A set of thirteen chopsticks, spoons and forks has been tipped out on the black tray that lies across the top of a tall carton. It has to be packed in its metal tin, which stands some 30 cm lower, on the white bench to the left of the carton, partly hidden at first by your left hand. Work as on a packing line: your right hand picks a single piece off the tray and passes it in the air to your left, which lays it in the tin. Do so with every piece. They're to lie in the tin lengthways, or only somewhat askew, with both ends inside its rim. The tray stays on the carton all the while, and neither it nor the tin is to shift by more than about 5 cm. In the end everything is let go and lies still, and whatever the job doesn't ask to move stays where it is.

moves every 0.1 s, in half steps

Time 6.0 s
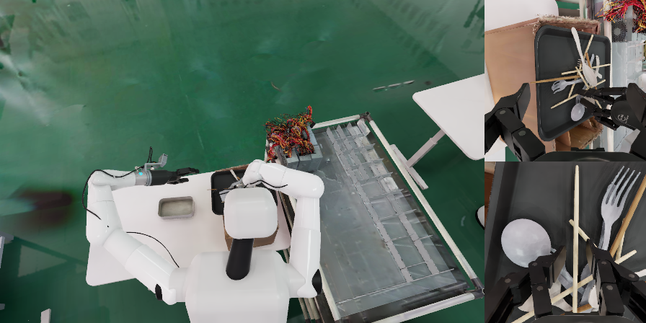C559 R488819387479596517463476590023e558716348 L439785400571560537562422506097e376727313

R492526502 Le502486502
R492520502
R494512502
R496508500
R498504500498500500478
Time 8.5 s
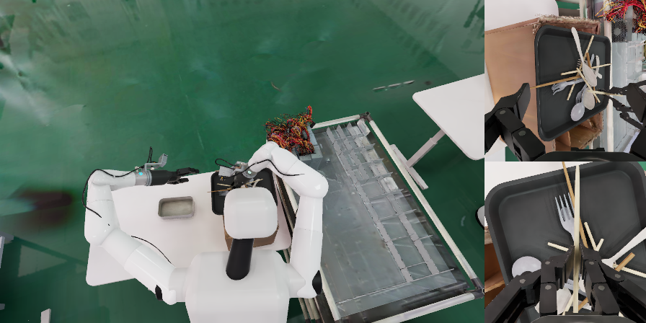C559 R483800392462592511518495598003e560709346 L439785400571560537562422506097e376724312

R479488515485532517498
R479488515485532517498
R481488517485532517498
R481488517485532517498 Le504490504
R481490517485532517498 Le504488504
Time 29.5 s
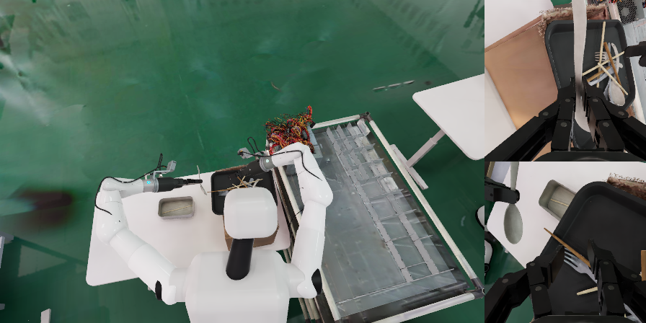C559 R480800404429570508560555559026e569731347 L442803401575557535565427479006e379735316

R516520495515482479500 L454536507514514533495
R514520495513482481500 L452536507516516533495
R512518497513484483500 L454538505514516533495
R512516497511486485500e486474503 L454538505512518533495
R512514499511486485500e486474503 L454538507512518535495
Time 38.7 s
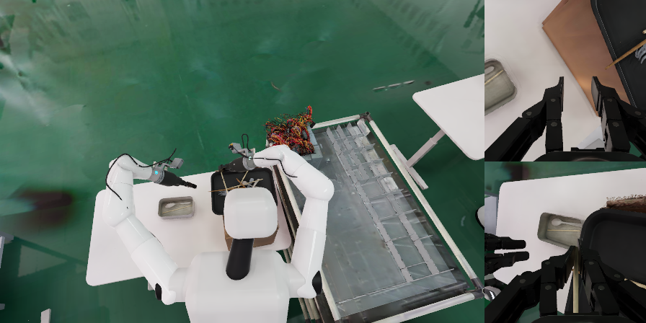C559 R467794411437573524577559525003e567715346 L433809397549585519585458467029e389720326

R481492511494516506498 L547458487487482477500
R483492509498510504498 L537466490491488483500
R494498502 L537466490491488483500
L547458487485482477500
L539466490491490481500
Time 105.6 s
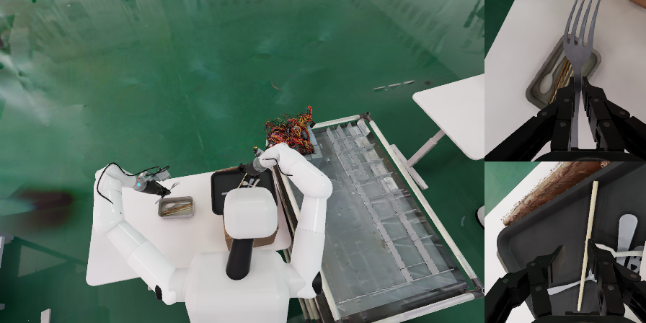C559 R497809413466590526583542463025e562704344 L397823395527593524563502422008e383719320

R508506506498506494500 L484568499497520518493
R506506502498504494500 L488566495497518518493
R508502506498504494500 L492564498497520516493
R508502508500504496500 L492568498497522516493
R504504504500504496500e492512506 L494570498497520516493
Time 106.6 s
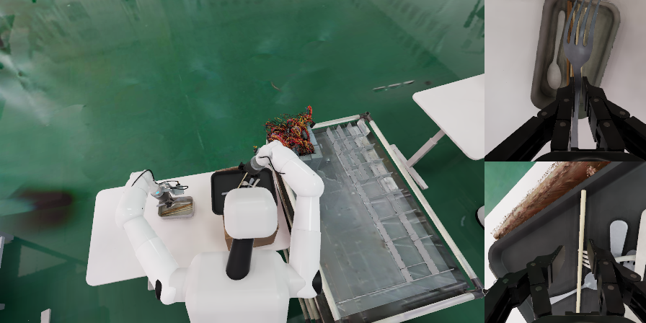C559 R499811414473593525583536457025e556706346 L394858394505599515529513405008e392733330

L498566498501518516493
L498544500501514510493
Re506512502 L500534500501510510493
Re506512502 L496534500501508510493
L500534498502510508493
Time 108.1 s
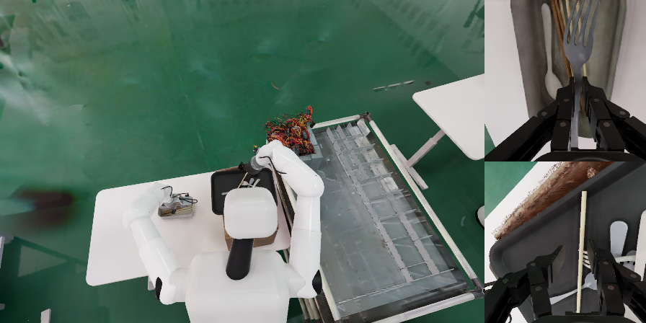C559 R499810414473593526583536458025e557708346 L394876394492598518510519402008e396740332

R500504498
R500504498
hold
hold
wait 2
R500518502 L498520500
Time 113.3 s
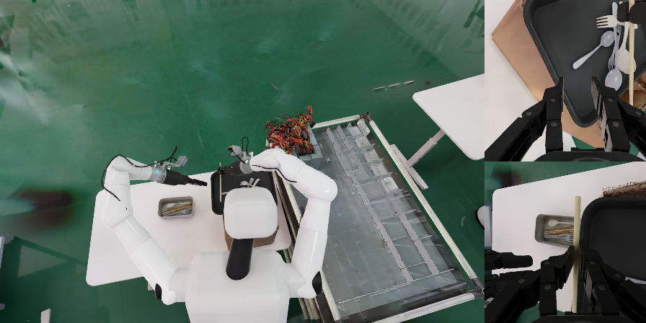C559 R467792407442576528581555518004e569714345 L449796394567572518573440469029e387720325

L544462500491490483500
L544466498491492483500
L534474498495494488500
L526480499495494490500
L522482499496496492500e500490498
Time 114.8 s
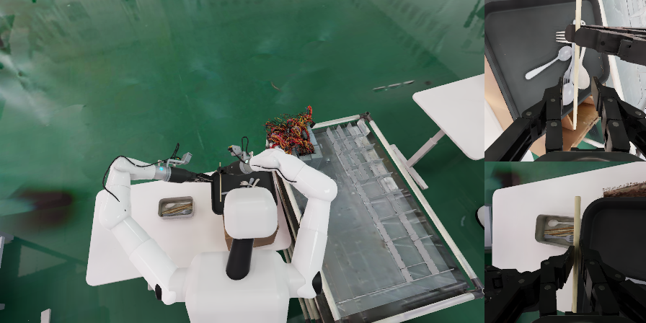C559 R467791407442576528581555518004e569714345 L462786394576562519565426483029e386719324

L504496498
L504496498
L504496498
L504496498
L504496498
L504496500
L504496500
L504496498
L504496498
L522512501
L538526504
L540528504
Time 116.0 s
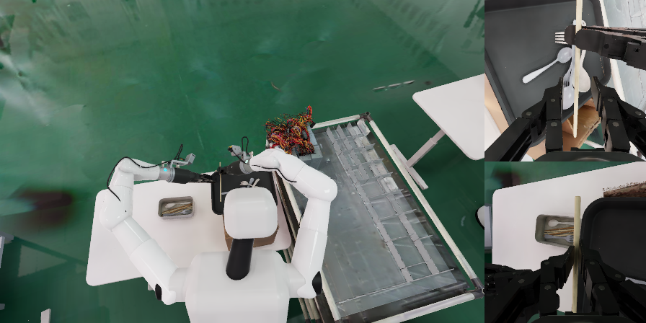C559 R467791407442576528581555518004e569714345 L466790395576562519565426483029e386720324

L534522506
L528516504
L522512501
L514504501500500500471
L508500498500500500471
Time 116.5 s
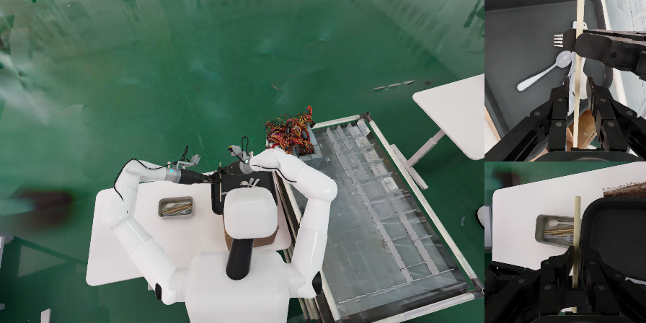C559 R467791407442576528581555518004e569714345 L471793396576562519565426483018e387722325

L504498500500500500483
L502496500
L502496500
L502496500
R500502500500500500516 L504496500
R500502500500500500516 L504496500
R518490493498500498513 L492500500
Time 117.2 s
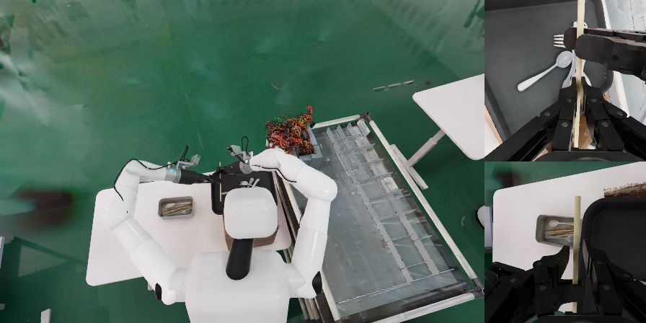C559 R468791406442576528581555518017e569713345 L470794396576563519565426483004e387722325

R535480486496502496500 L480502499
R547490489494510492500 L462506500504504504497
R551512487493514486500 L448506501507508510497
R549522487493512484500 L438510501509510517497
R541520490493510486500 L434510500513512521497
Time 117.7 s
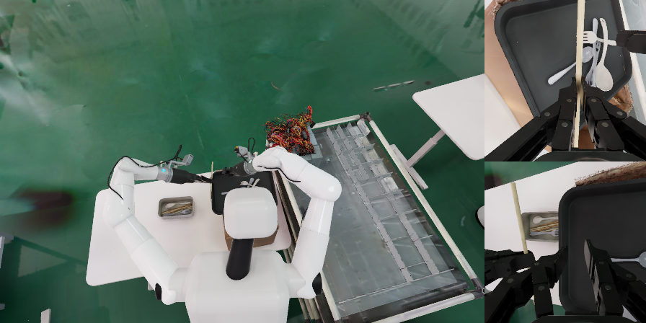C559 R478791403451583528587549507019e570707343 L458796397571568519570434474004e388720326

R532518492495508490500 L444508499511510519497
R530518494495508490507 L444510501511508519497
R532520494495508488507 L436514501513510523497
R528516494497508490505 L438514503511508521497
R528516494497508490500 L440516503511510521497
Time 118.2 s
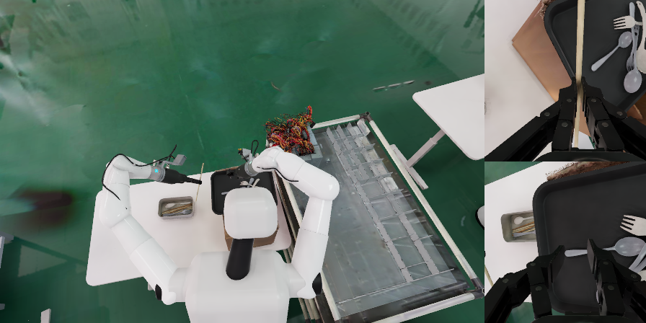C559 R485795402461588528591542498025e567704343 L442799397559578522578451461004e388716324

R532518494495508490500 L436522503511512523497
R528516496495508490500 L442520501509510519497
R526516495496508492500 L444524501509512519497
R526516493496508492500 L438530503511514523497
R526516493497506490500 L444528503509512521497
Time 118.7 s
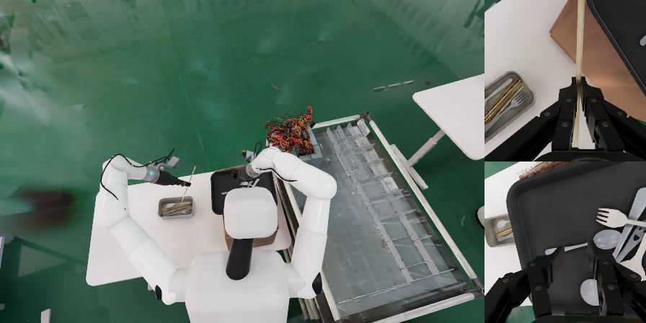C559 R492799400469591526593535490026e565702343 L426806398546586523581471448004e387715324

R524514495496506492500 L448532501507514520497
R524514495496508492500e490506505 L446540503507516522497
R526514497496508492500 L452540503505514518497
R520514493496506492500 L456544500503516518497
R522514495496506492500 L454552499503516520497
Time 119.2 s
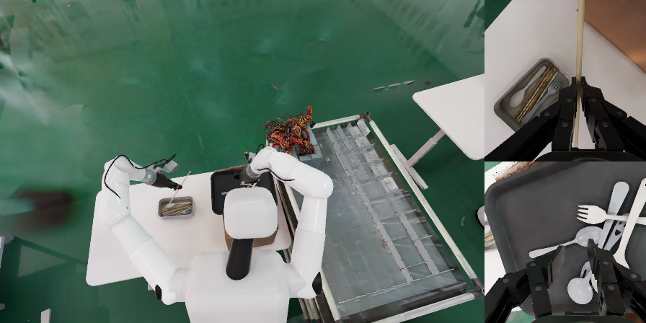C559 R497802399477594525594528483026e562702344 L413816398533592522576488436004e388716325

R522512495496506492500 L458552502503516518497
R522512497496506494500 L460556500503518518497
R520512497496504494500 L462560500503518518497
R520512495496506494500 L466562500501518518497
R516512493496506494500 L470564500501518518497
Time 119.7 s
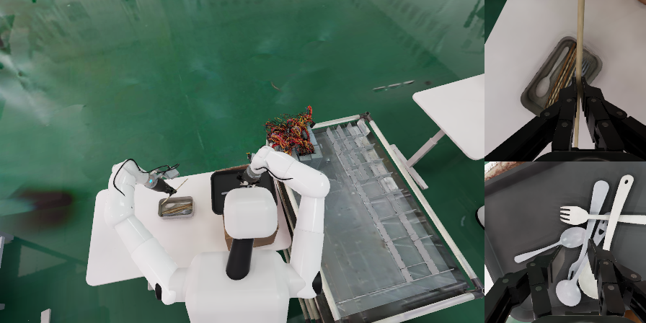C559 R501804398483596524595523477026e559702344 L402831399521596521566502425004e389721327

R516512493496504494500 L476568501501520516497
R516512495498504494500 L476570499501520516497
R512508495 L484544499499512510497
R512508497498502496500 L490544499499512510497
R514508499498504496500 L490558503501516514497
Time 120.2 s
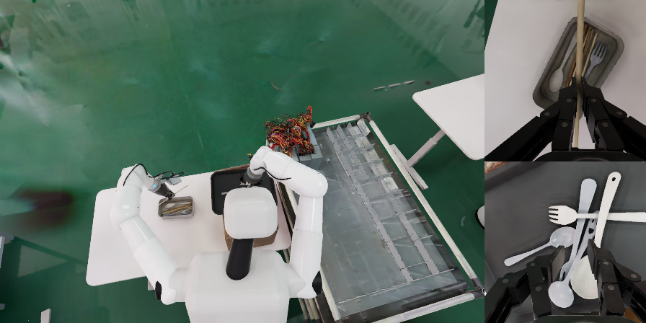C559 R504806397486596523595519474026e558702344 L397845399512597519554510416004e391727329

R516508497498504496500 L488574497501520516497
R512508495 L492548500501514510497
R512508497498502496500 L494548498503512510497
R514508497498504496500 L494560502505516514497
R514508497496504496500 L490572493503518516497
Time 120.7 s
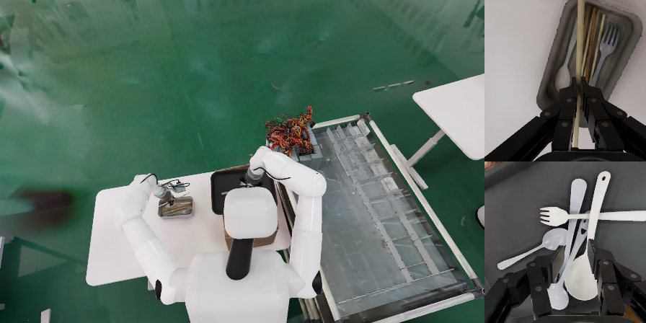C559 R506807397489597522594517471026e557702344 L394860399503598521540518410004e391733329

R510508497 L492548500501512512497
R508508496 L498540502501510510497
R508508494498502498500 L498538504503510510497
R508506494e494492498 L498540496504512508497
R506506496e494492498 L500532500504510506497
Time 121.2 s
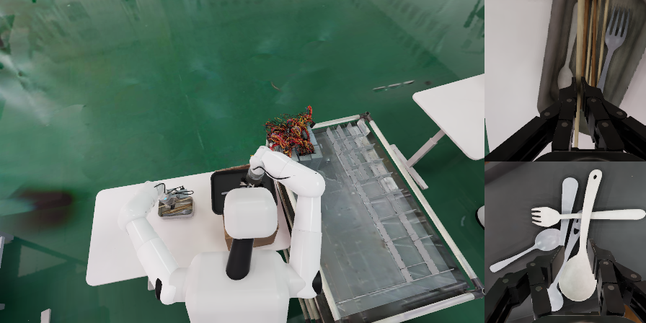C559 R508808396491597521594515469026e556702344 L392871400496597524530524408004e393738330

R504502500 L496526498502506506497
R504502498500500498500 L498520498502506506497
R504502498 L504516500502504504497
L502516500502504502497
R504502498 L504512500
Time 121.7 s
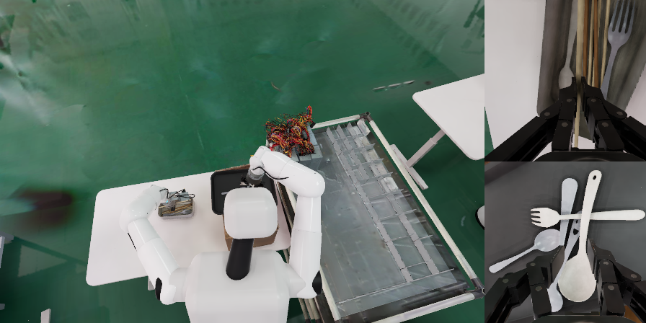C559 R508809396491597521594515469026e556701344 L391875400493596526526527407004e393740330

R508504498498502496500 L502506496
R510504499
R508506496498502498500
R508506494498504498500
R506506496
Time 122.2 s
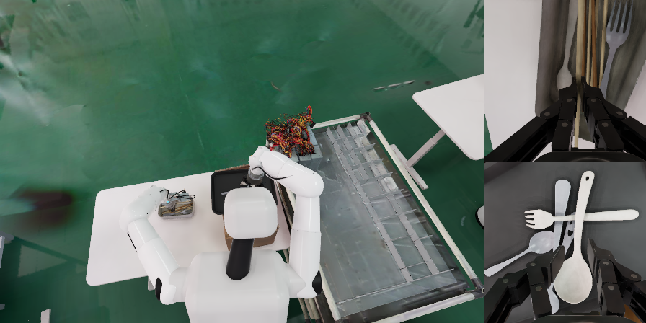C559 R510809396494598520594513467026e555701344 L391876399493596526525527407004e393740330

R504504498
R502504498
R502502498
R502502498
R502502498
R502502496
R502504496
R502504498
hold
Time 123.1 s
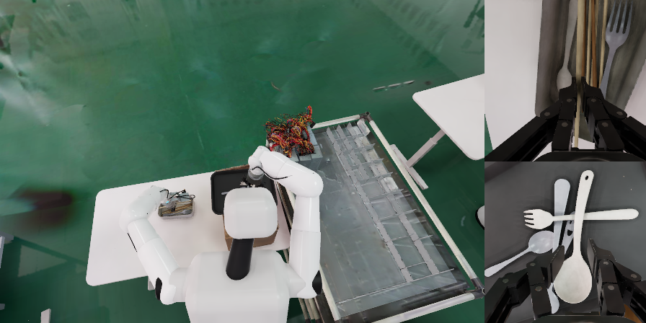C559 R510810396494598520594512467026e554702345 L392876399493596526525527407004e394741330

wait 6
R502518500 L500520502
R502538500 L500540502
R502544500 L506550496
R500540502 L508546498
R498532506 L506540500
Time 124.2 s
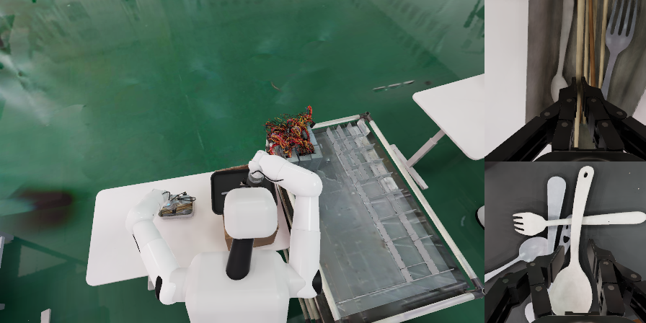C559 R510818396494598520594512467026e555706346 L391885399493596526525527407004e397748331

R498528506 L506538498
R498522506 L506532500
R498516504 L506528500
R498510504 L506522500
R498506504 L506518496
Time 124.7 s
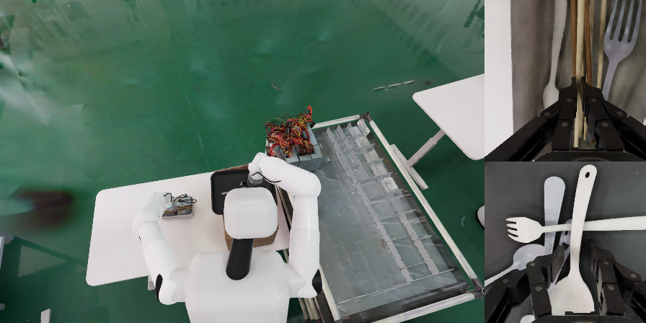C559 R510823397494598520594512467026e554709347 L391891399493596526525527407004e400755331

R500502502500500500474 L506510498498500500515
R500500502500500500474 L504504500498502500515
R500500500500500500485 L506502500500500500511
R498500500500498500492 L504504496
R498500500500498500492
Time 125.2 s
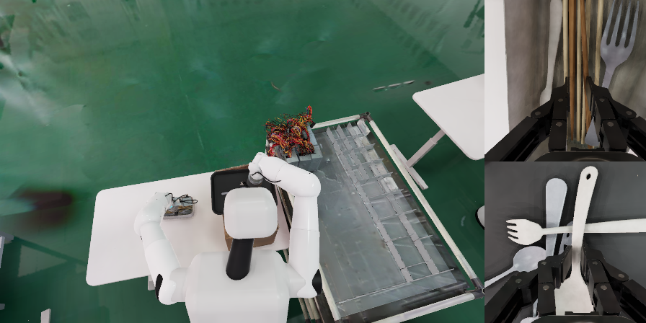C559 R510823397494598520594512467009e554709347 L392892399493596525525526407017e401755331

R498500498500500500492
hold
R498484498 L502474500
R500470496 L502450500
R496450496 L504426504497494490500
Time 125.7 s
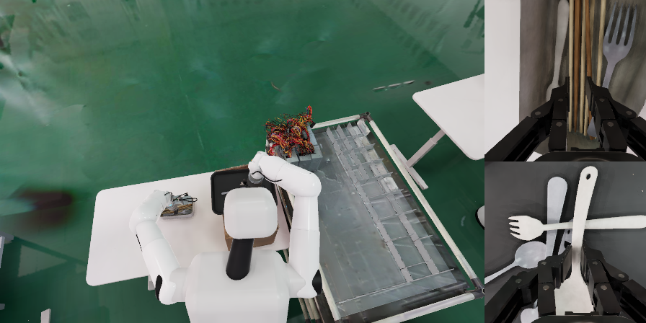C559 R510819396494598519594512467009e556707346 L392886399494597525526525407017e398749331

R494438494502498504492 L508416496491484481500
R486444495503494514492e547484489 L514418497493474478500
R482458493503490524492e577502486 L522426497495476478500
R490472495501490522492 L518442493495482482500
R484474493501490524492 L522442497497482482519
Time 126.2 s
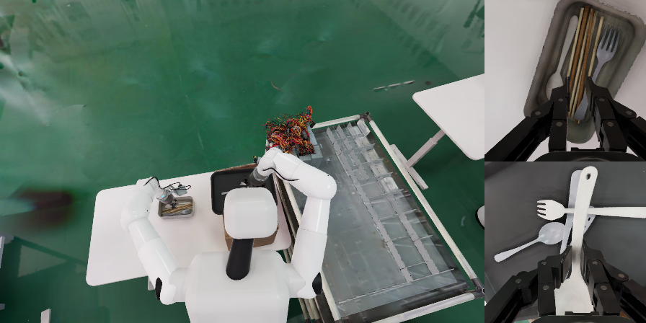C559 R506808395479596520593526475009e567705343 L396867398507598520546514412020e394740330

R472474490501488526492 L528438496495478480519
R478478491501492524492 L524444497497482482512
R476478491501492524492 L528444498497482482500
R470478490503488526492 L532440492495478480500
R476482493503492522492 L530446498497482482500
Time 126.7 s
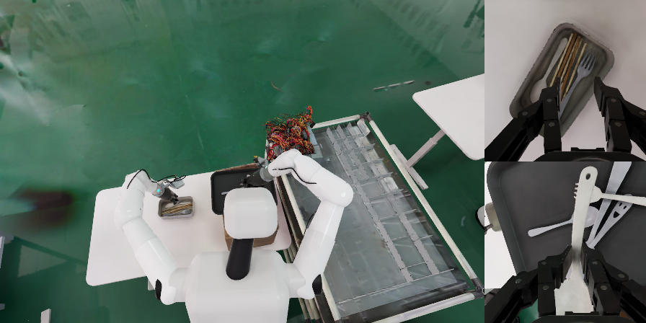C559 R500803392457589518588545486009e581711339 L403852397520596519563502422035e391733329

R476482491503492524492 L530450496497482482500
R468478490502488528492 L536444492495478478500
R476484493501492524492 L532452498497484482500
R476484495503492524492 L534454496497484482500
R468480492506488528492 L542446492495480478500e481492481
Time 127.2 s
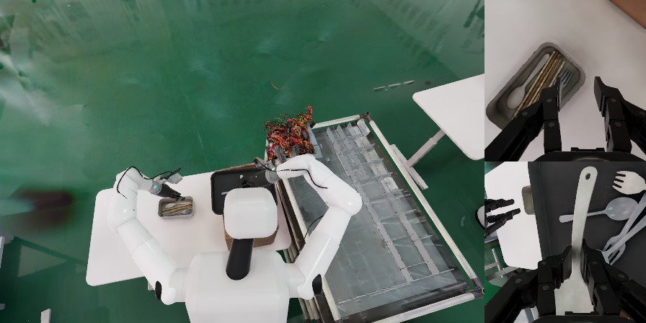C559 R492799389437576514577564498009e591721336 L412840396533592520574488434035e387729326

R478486495503494522492 L532456496497484482500
R476486493503494522492 L530458494495484482500
R464478492506490530492 L540450492493480476500
R478486495503496522492 L532458498497486482500
R478488495503496522492 L530460496495486482500
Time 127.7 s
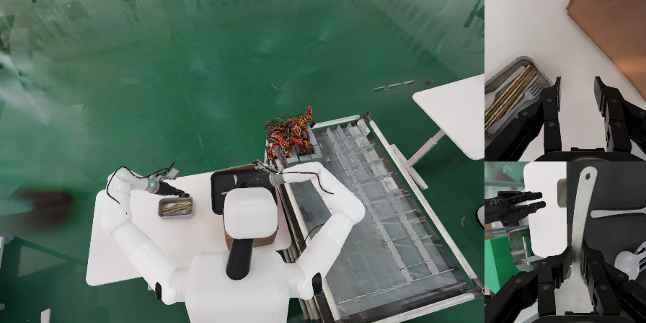C559 R486795387422561512562578507009e596733332 L420829395545587522580472447035e384728322

R462478490510490531492 L542448492491482475500
R476490493503496522492 L532460498495486482500
R476490493503496522492 L532462496495486480500
R462478490508490531492 L542450492491482473500
R473490488503494522492 L530464494493488482500
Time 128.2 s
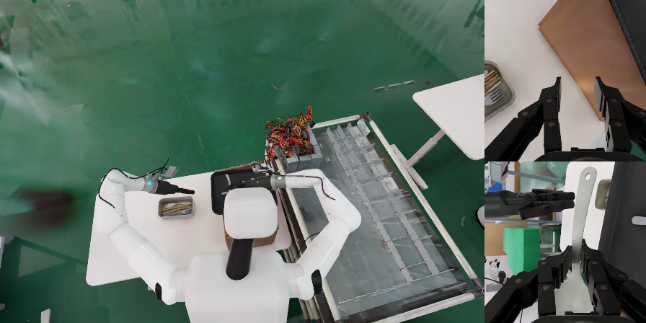C559 R478792385409541509542589517009e596747329 L429818393557578524580453462035e381728319

R469488486503494522492 L532464496493490482500
R459478486508490531492 L544450494490484471500
R469490486501494522492 L532466496493490480500
R469490486501494520492 L528468494493490482500
R461478488508490529492 L544452492489486473500e489506485
